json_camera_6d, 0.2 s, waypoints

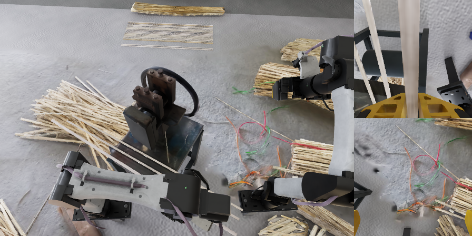R 374 -84 689, -1 3 100, 100 -3 1, 94. L 11 245 635, -1 34 94, -50 81 -30, 9. Camera 1144, 0 -52 -86
{"right": {"position": [0.374, -0.084, 0.689], "rotation": [-0.034, -0.999, 0.030, 0.999, -0.033, 0.014], "gripper": 0.094}, "left": {"position": [0.011, 0.245, 0.635], "rotation": [0.864, 0.476, -0.163, -0.503, 0.809, -0.304], "gripper": 0.009}}

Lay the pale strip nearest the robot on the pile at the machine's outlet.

{"right": {"position": [0.374, -0.084, 0.689], "rotation": [-0.034, -0.999, 0.030, 0.999, -0.033, 0.014], "gripper": 0.094}, "left": {"position": [0.015, 0.247, 0.634], "rotation": [0.860, 0.480, -0.175, -0.511, 0.798, -0.321], "gripper": 0.004}}
